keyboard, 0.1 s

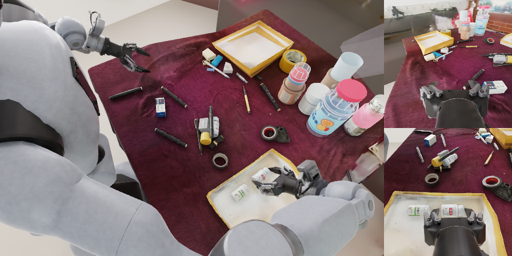R 239 774 270, -37 78 50, 80 0 60, 74. L -175 694 718, 82 57 8, 9 2 -100, 90. Camera 801, 0 86 51, 100 0 0

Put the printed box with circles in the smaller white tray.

R> f1 s1
